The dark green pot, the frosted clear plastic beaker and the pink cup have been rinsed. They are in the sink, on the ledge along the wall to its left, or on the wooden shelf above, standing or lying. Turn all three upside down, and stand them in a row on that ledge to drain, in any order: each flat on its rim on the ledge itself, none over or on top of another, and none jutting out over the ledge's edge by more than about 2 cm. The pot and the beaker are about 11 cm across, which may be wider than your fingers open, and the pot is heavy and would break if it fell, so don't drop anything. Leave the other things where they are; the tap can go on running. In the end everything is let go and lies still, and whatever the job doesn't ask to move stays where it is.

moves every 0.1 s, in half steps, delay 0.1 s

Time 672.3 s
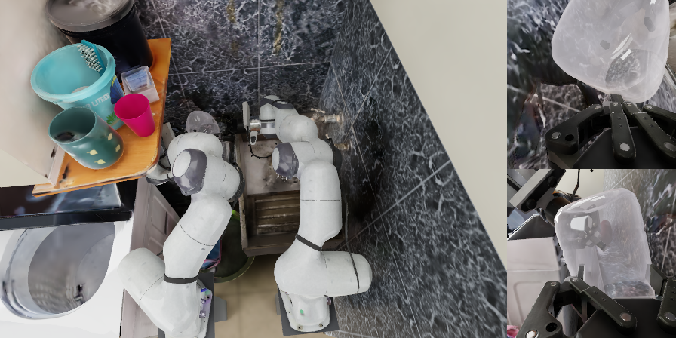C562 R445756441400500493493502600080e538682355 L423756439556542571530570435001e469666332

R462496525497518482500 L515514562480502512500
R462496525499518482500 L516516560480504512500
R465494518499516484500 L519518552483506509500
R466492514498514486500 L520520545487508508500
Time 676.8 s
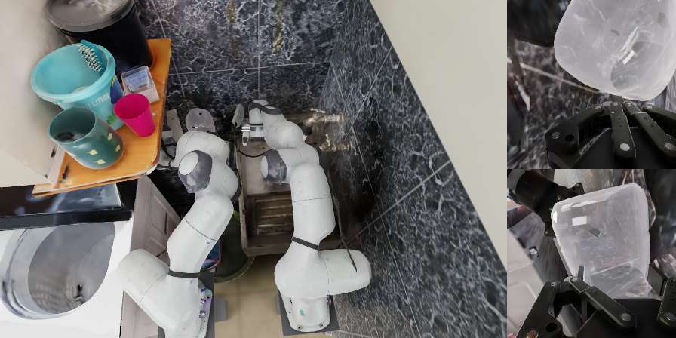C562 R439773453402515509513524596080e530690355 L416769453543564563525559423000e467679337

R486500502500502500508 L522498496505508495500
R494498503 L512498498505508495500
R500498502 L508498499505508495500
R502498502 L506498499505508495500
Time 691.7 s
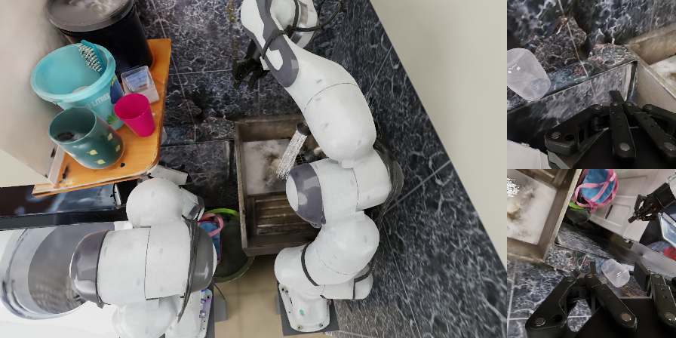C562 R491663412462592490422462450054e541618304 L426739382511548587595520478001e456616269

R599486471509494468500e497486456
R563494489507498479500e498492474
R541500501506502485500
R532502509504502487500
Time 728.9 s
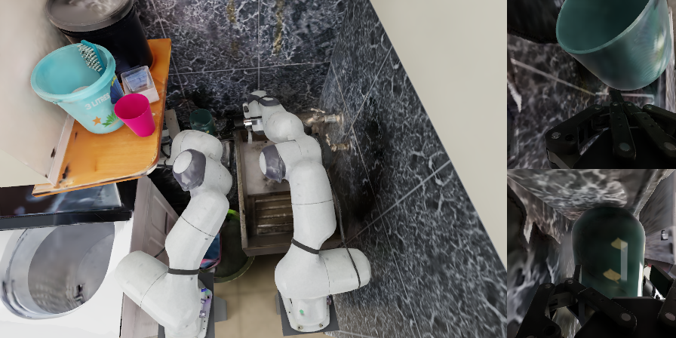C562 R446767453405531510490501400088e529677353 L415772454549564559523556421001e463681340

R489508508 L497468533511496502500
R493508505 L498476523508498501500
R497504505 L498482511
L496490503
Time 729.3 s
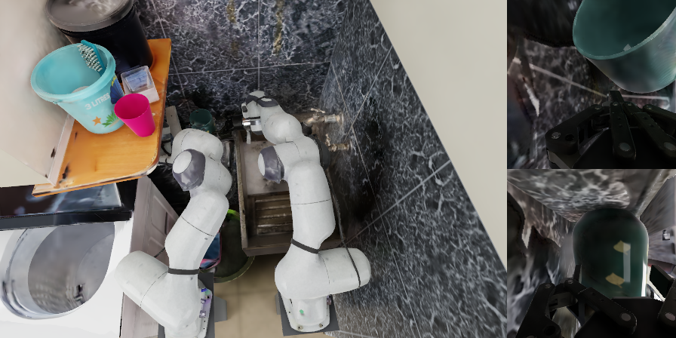C562 R444768453405531509490500400088e528679353 L415769459547562563524559423001e462681340

R502498502 L498494498
R504496501 L499496496
R502496500 L501498496
R502496498 L503498495
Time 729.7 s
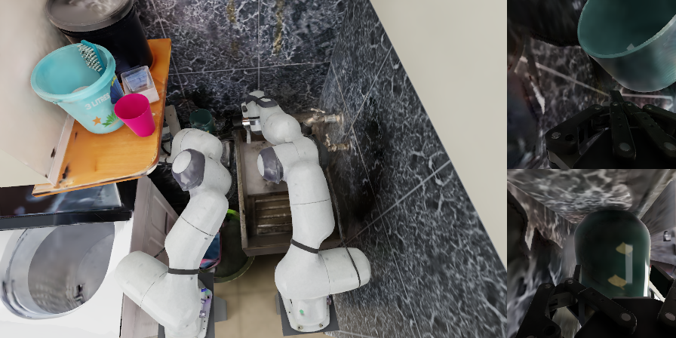C562 R444769454406532510490500401088e528679353 L415768459547562563524560424001e462681340

R499496496 L503498495
R499498496 L503498495
R501498496 L503498495
R501498496 L503498495
R501498496 L501500496
R501498496 L501500496
R501498496 L501500496
R501498496 L501500496
R501498496 L501500496
R501498496 L503500495
L504500497
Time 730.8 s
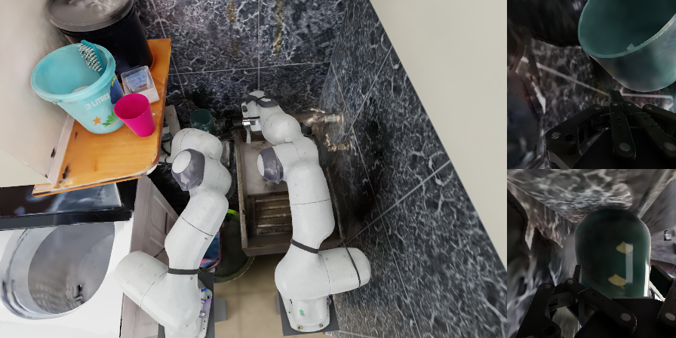C562 R444768454405531510490500401088e528679353 L415768459547562563524560424001e462681340

L504500497
hold
hold
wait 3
R488496502 L506500501
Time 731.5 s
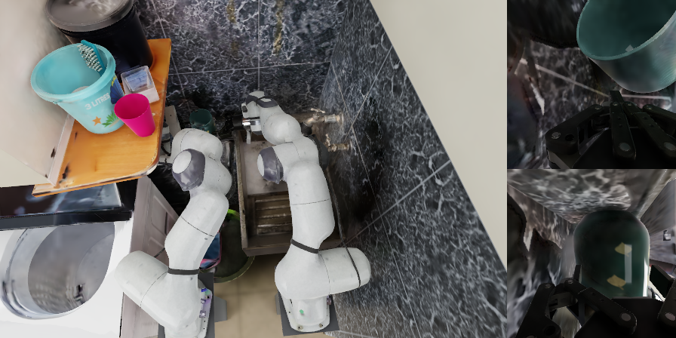C562 R444769454405531510490500401088e527679353 L415768459547562563524560424001e462680340

R476498504 L512500500
R476500504 L512500500
R472502505 L516500499
R473502509 L516500499
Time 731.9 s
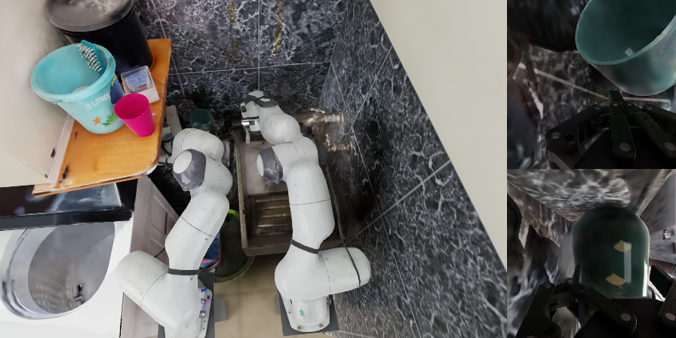C562 R443768453405531509490500400088e527679353 L417768459548562563523560424001e463680339

R476502512 L514500500
R476504514 L512500500
R480504515500502500492 L506500501
R485504517500502498492 L507502503
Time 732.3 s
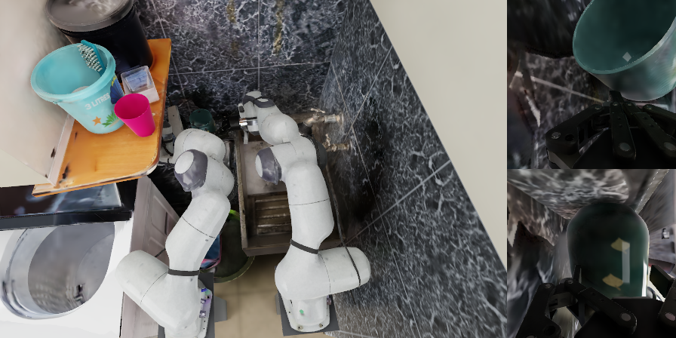C562 R440768452405531508491500400088e526679353 L418767458548562563523560423001e464680339

R487506516500502498492 L507500503
R484506513 L509500505
R482506513 L509500505
R482506513 L509500505
R482506511 L509500505
R482506513 L509500505
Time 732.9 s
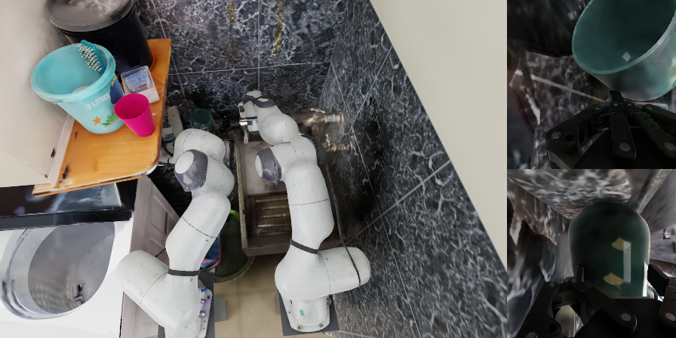C562 R441767453405531509491500400083e526679353 L418768458547562563524560424001e464680339

R482506511 L509500505
R482506513 L509500505
R482506513 L509500503
R482506511 L509500503
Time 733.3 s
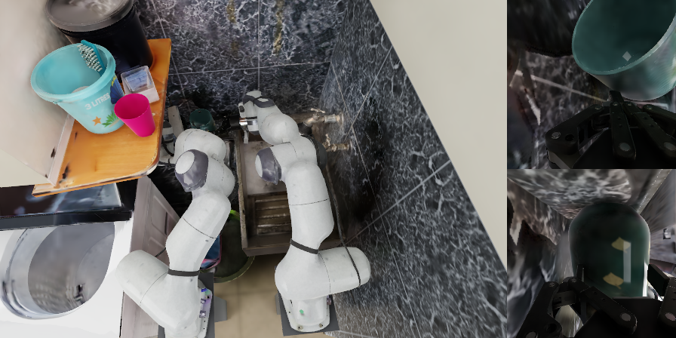C562 R441767453405531509491500400083e526679353 L418768458547562563524560424001e465679338

R476506512 L515500504
R470506513 L521500503
R468506514 L523500502
R462506515 L529500501
R456506514 L535500500
R456508514 L534500498
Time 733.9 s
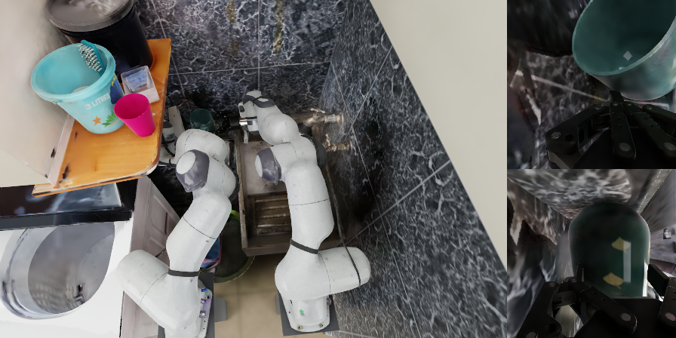C562 R441767453405531509491500400083e526679353 L418767458545562564524561424001e465679338

R458508513 L534500498
R458508513 L536500498499506496500
R458508513 L536500498499506496500
R458508513 L536500498499506494500
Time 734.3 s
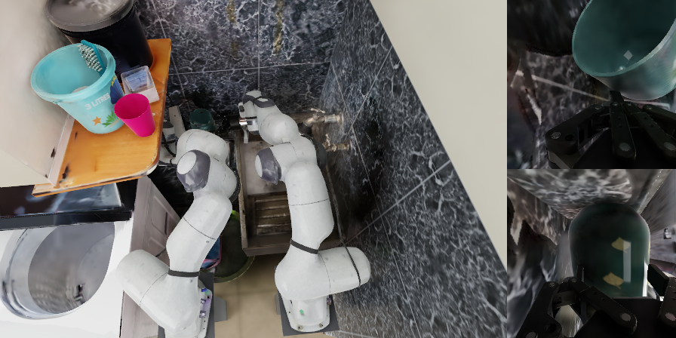C562 R441767453405531509490500400083e526679353 L418767459544562565524561425001e466679338

R458508513 L536500498499506494500
R458508513 L536500498499506494500
R458508513 L536500498499506494500
R456482514 L538484498499506494500
R452458514 L540466497499506494500
R453444512500500502500 L542454495499506494500
R455432510501500506500 L543442493499506494500
R460430503500498510500 L548440484500508490500
R464432492498496514500 L553444475500510488500
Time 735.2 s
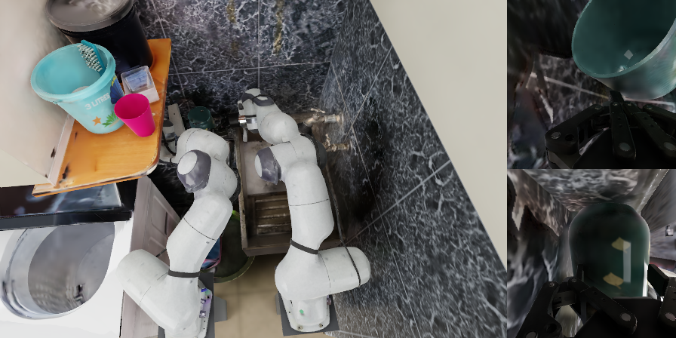C562 R440764454405531509490501400083e526678352 L417763460542562566524563426001e467678337

R468438481497494521500 L559452464502512486500
R473440474498492525500 L566454457505516483500
R478440465499490529500 L570458448509518480500
R477438461501488530500 L572458445513518480500
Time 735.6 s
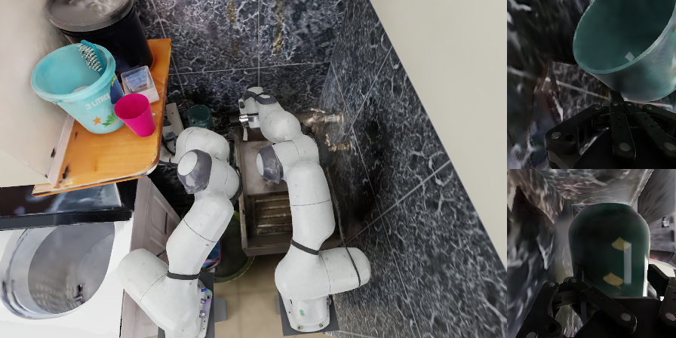C562 R441760452404526506493500400083e527676352 L418759457543559568525564428001e468674335

R477438459501486530500 L572460443514518477500
R477438459501486530500 L572464443515518479500
R475440460501486530500 L570470446515518479500
R473444462501488528500 L569474452515516481500
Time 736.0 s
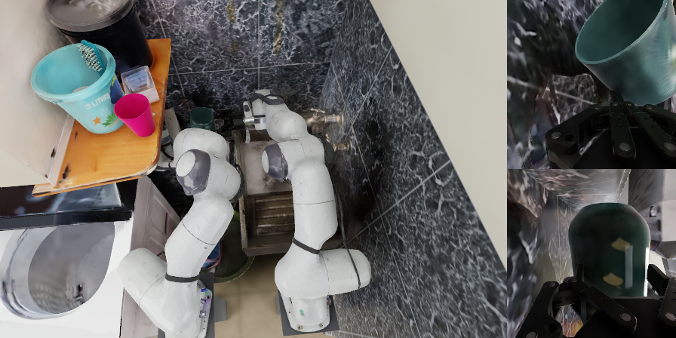C562 R443758447401517500500499400083e531676353 L421755450549552570527567431001e470668333

R470448468502490526500 L564480461513516482500
R467452473502490524500 L563484467511516484500
R466454477502490522500 L562486471510516484500
R466456479501490520500 L560488474508514487500
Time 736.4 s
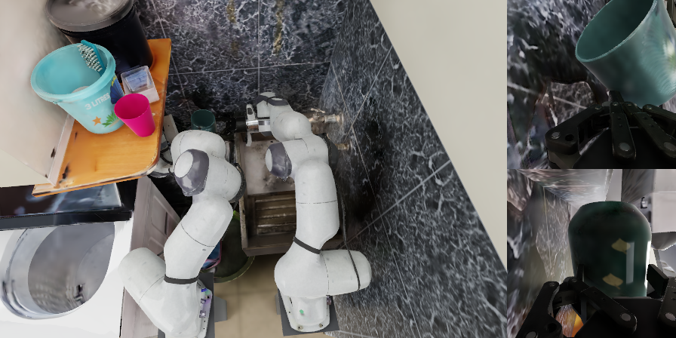C562 R445756442401509496504499400082e534676353 L423753445553546572528570435001e470665332

R464460482501492520500 L559488478508514487500
R464464482501492518500 L561488480508514487500
R466466481501490518500 L563488479508516487500
R465466484501492518500 L562488484506516489500
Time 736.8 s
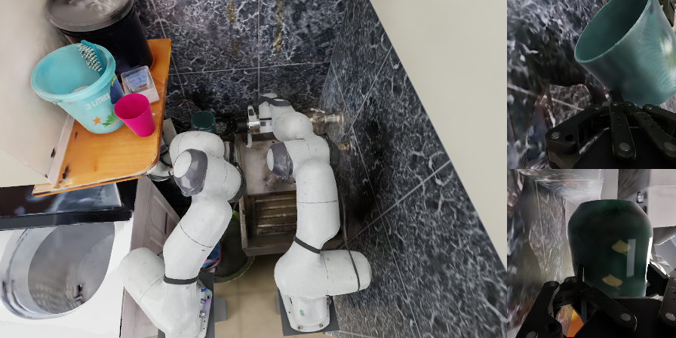C562 R446755440400505494506499400082e535676354 L423753442554542573530571436001e470664331

R462468488503492516500 L559488488504514489500
R460468492502494514500 L558488492505514491500
R459468495502494512500 L556486495503514491500
R459468495502494512500 L556486495503514491500
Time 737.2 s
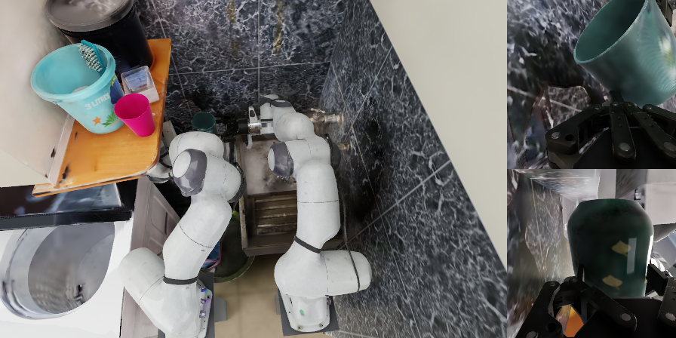C562 R447755439400503493507498400081e536677354 L424753441555541573530572437001e470664331

R459468495502494512500 L556486497503514491500
R459468495502494512500 L556486497503514491500
R459468495502494510500 L556486497503514491500
R459468495502494510500 L556486497503514491500
R459468495502494510500 L556486497503514491500
R459468495502494510500 L556486497503514491500
R459468495502494510500 L556486497503514491500
R459468495502494510500 L556486497503514491500
R459468495502494510500 L556486497503514491500
R459468495502494510500 L556486497503514491500
R459468495502494510500 L556486497503514491500
R459468495502494510500 L556486497503514491500
R459468495502494510500 L556486497503514491500
R459468495486494511500 L556488495503514491500
R459468495471494509500 L556488495503514491500
R459468495444494505500 L556488493503514491500
R459468497424494505500 L558488492502514489500
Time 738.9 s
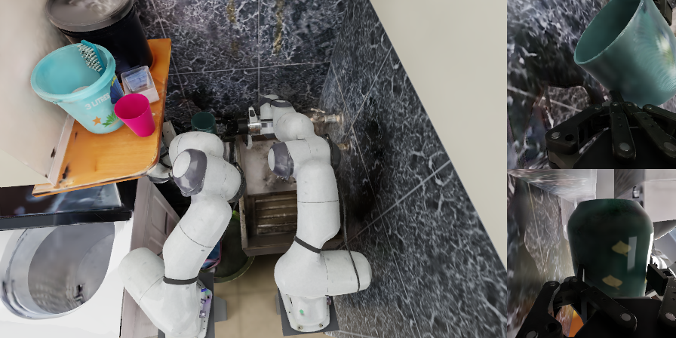C562 R447755439400503493507491401081e536677354 L424753441555541573530572437001e470664331

R459468497401496502500 L557488490502514489500
R459470499389496500500 L557490490503514491500
R459472499374496499500 L559488490503514491500
R460472501366496496500 L559488488503514491500
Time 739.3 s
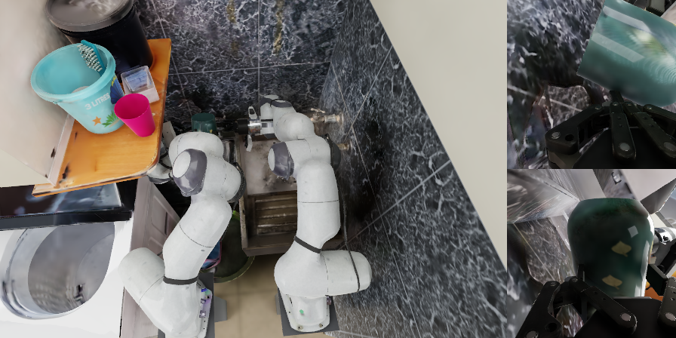C562 R446754438400502492505445417081e536677354 L424753440555540573530572438000e470664331

R460474501362498497500 L559488490503514491500
R460474503359498495500 L559488490501514492500
R460474503364498497500 L559488490501514492500
R460476503367498496500 L561486492501514492500
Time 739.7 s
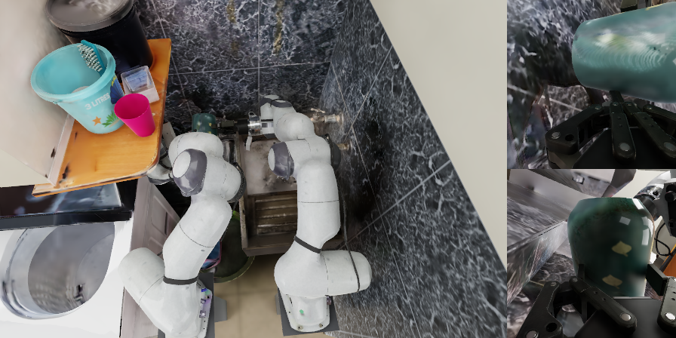C562 R446754438400502491500402481081e536677354 L423753439555540573530572438001e470664331

R460476503371498495500 L561486492501514492500
R460476503374500497500 L560484494501514492500
R458476503380500496500 L560482496501514492500
R456474501384500497500 L557482499501514492500
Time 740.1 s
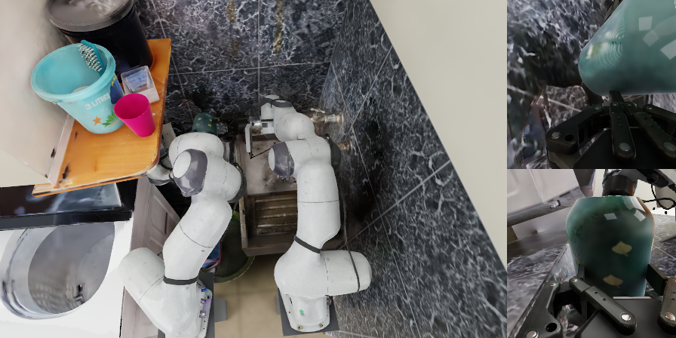C562 R447754438400502491495407537081e536677354 L424754439555540573531572438001e470664331

R455474499390498498500 L557480499503514493500
R455476499394498497500 L557480501501514494500
R455476499400498498500 L555480501501514494500
R455476499404498498500 L555480503501514494500
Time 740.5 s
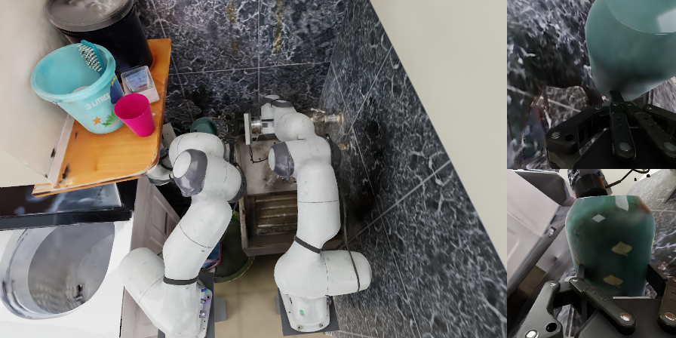C562 R447754438400501491492446584081e536677354 L424754439555540573530572438001e470664331

R455476497411498499500 L555480503501514494500
R455476497416498498500 L556480505501514494500
R455474497429498500500 L554480505501514494500
R455474497439498500500 L554482505501514494500
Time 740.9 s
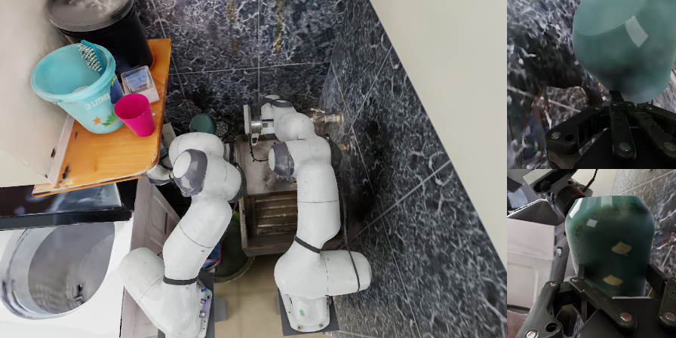C562 R447754438400501491491482598081e536677354 L424753439555540573530572438001e470663331

R454482502460502501500 L552490509499512494500
R452488504476504500500 L551498514495512497500
R451492512488506498500 L548504522492510499500
R450496518493510495500 L545508529488510502500
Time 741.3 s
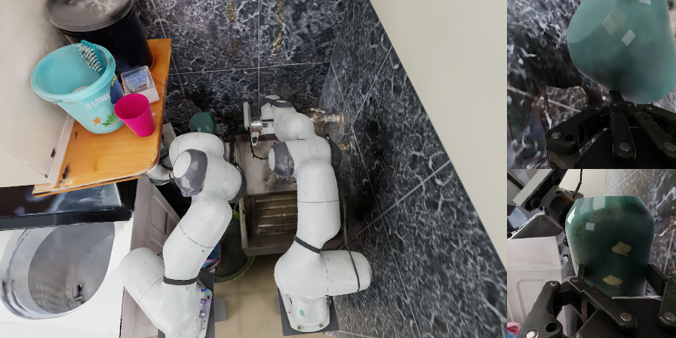C562 R447754439400501492492501600081e536677354 L424754439555540573530572438001e470664331

R450498527495512493500 L545514537484508503500
R448502531496514490500 L543518541480508503500
R449502535496514488500 L542524544478510504500
R449502535496514488500 L540530546479510506500
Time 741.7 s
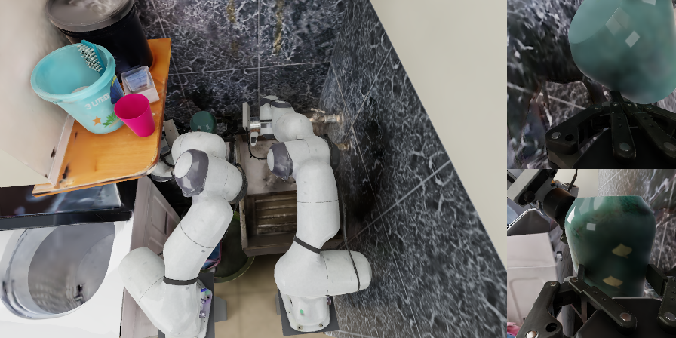C562 R446758442400505498498502600081e535677354 L423755444550546573530570436001e471665331

R447500537496514490500 L540534546477510506500
R447496537497512492500 L536536547477510506500
R448488529497508494500 L537530536480512503500
R448484527497506496500 L536528534482512503500
